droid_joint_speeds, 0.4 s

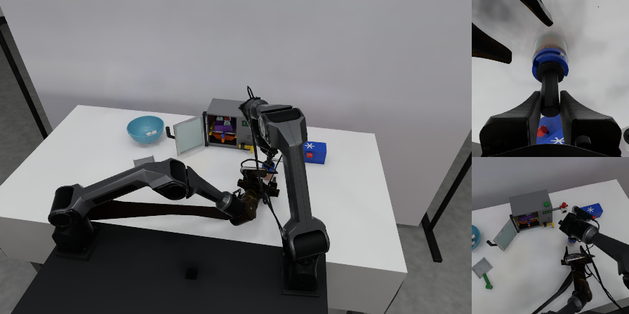R joints 20 128 -92 -23 58 88, 433 -180 115, 21 -28 -94, 80 60 0, 19. L joints -70 166 -111 -73 -60 41, 382 -171 40, 95 -19 -23, 19 98 0, 67. Camera -498 -229 888, 75 13 -65, 18 -98 0

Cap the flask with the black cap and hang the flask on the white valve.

[0.00, -0.04, -0.05, 0.01, 0.08, -0.03, 1.00, 0.00, -0.01, 0.00, 0.00, 0.00, 0.01, 0.32]
